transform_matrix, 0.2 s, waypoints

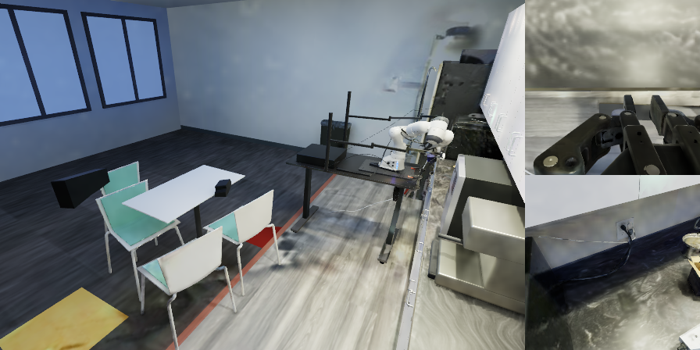R 302 208 -29, 22 2 -98, -4 -100 -3, 22. Camera 162 -2722 1048, -46 78 -41, 86 51 0
matrix: 0.975 -0.042 0.217 0.302 -0.047 -0.999 0.022 0.208 0.216 -0.031 -0.976 -0.029; gripper: 0.022

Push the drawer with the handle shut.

matrix: 0.992 -0.026 0.124 0.277 -0.026 -1.000 -0.004 0.192 0.124 0.001 -0.992 0.043; gripper: 0.060
